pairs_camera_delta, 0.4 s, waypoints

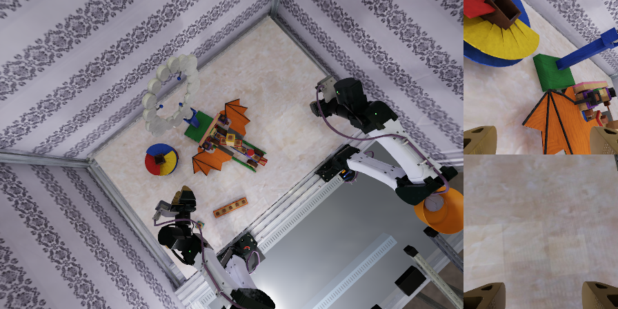R 342 -211 793, -22 -43 88, 84 -54 -6, 48. L -196 144 798, -15 -88 45, 55 -45 -70, 59. Camera 950, -1 -11 -99

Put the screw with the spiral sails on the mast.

R: position x=+0 y=+0 z=+0 grip=+1 | L: position x=-125 y=-14 z=+40 rotation rx=+10.3 ry=+28.2 rz=-2.7 grip=+1
